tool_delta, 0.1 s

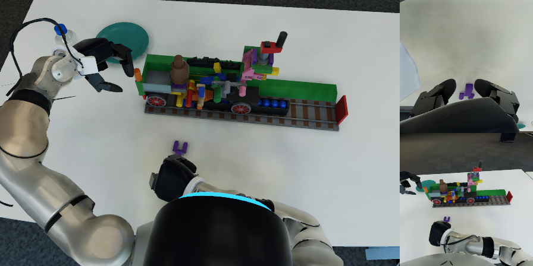R -56 669 213, 2 87 49, -100 0 5, 31, tips -16 60 133, -16 98 130, -51 38 63. L -170 521 388, 49 86 -16, 50 -13 85, 31, tips 5 60 127, 6 98 133, 43 37 57. Camera 699, 0 90 44, 100 0 0

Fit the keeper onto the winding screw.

R500501499500500500507t500501500i500499500 L511516488490489481507t500500500i500500500m500500500
